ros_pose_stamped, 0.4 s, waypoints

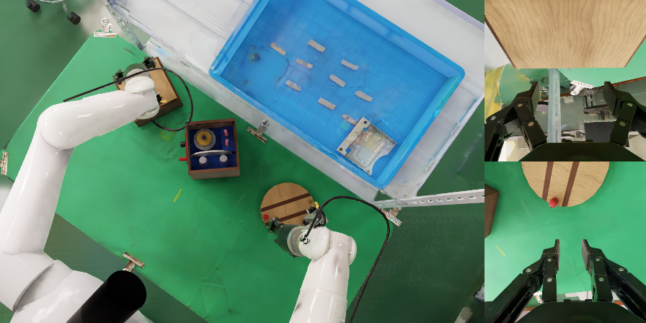R 394 -206 189, -6 20 -98, -33 -93 -17, 29. L 554 457 110, 25 51 -82, -90 43 0, 80. Camera 329 -141 1539, 13 10 -99, 60 -80 0
right_pose: {position: {x: 0.3937, y: -0.2065, z: 0.1892}, orientation: {x: -0.981, y: 0.163, z: 0.045, w: 0.095}}
right_gripper: {position: 0.0286}
left_pose: {position: {x: 0.5541, y: 0.4573, z: 0.1099}, orientation: {x: -0.508, y: 0.809, z: 0.157, w: 0.250}}
left_gripper: {position: 0.0800}

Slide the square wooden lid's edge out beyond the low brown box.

right_pose: {position: {x: 0.3935, y: -0.2063, z: 0.1891}, orientation: {x: -0.981, y: 0.162, z: 0.045, w: 0.095}}
right_gripper: {position: 0.0295}
left_pose: {position: {x: 0.5645, y: 0.4767, z: 0.0790}, orientation: {x: -0.513, y: 0.808, z: 0.153, w: 0.246}}
